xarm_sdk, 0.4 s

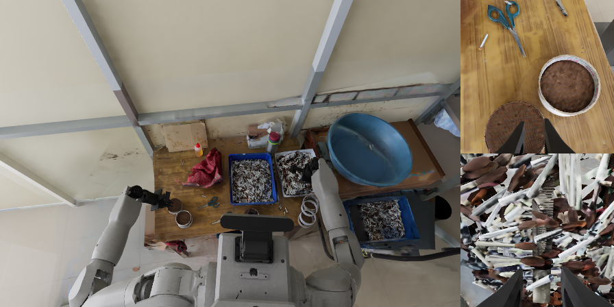R 591 -333 64, 3 10 -99, 97 -25 0, 29. L 394 382 123, 0 -68 -74, -100 0 0, 15. Camera -17 54 1432, 49 2 -87, 5 -100 0
right.set_servo_cartesian([591.4, -333.4, 63.9, 179.9, -5.9, 75.7])
right.set_gripper_position(274)
left.set_servo_cartesian([394.1, 382.4, 122.8, -179.9, -42.5, -90.2])
left.set_gripper_position(145)

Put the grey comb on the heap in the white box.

right.set_servo_cartesian([590.8, -332.8, 69.9, 180.0, -5.8, 75.7])
right.set_gripper_position(287)
left.set_servo_cartesian([396.1, 383.7, 124.3, -179.8, -42.3, -90.2])
left.set_gripper_position(157)
